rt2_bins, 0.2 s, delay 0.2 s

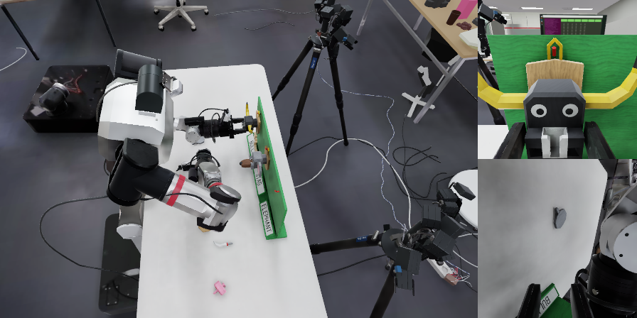R 176 112 160, -2 82 -57, -7 57 82, 28. L 370 244 202, 100 -1 2, -1 -100 1, 56. Camera 231 -695 1285, 7 57 -82, 99 -13 0

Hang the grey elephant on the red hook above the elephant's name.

0 128 128 128 128 128 128 170 129 128 126 128 128 128 211
